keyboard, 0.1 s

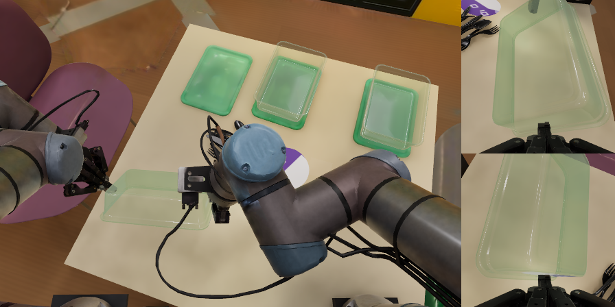R -31 657 199, -21 97 10, -3 -11 99, 0. L -270 674 226, 49 83 -28, -21 -20 -96, 0. Camera 769, 0 91 42, 100 0 0

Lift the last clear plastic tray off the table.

R> w2 k3 q1 x1 L> s1 k3 q1
